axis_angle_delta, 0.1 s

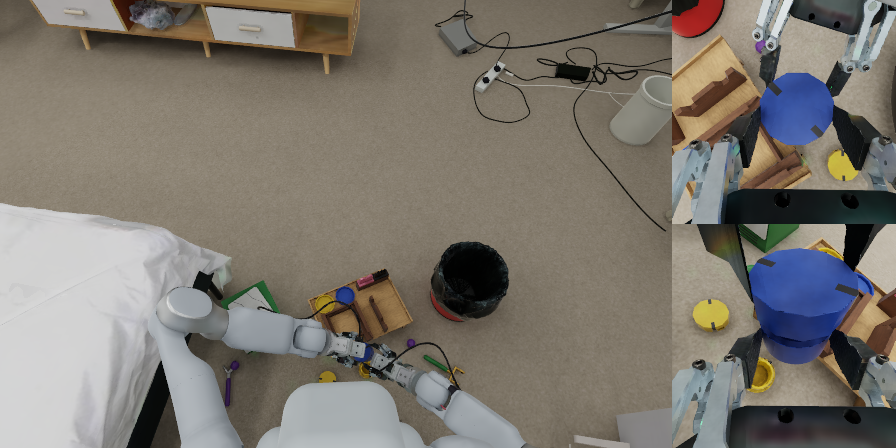R 332 -96 181, 50 57 -66, 85 -46 25, 60. L 330 -75 227, 4 -53 -85, -96 22 -19, 62. Camera 46 -5 1562, 50 0 -87, -3 -100 -1

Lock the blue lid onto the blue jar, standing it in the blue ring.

right position: 0.0 0.0 0.0; gripper: 1.9
left position: 0.1 -0.1 -0.7; rotation: 0.14 -0.51 0.85 0.2; gripper: 2.1
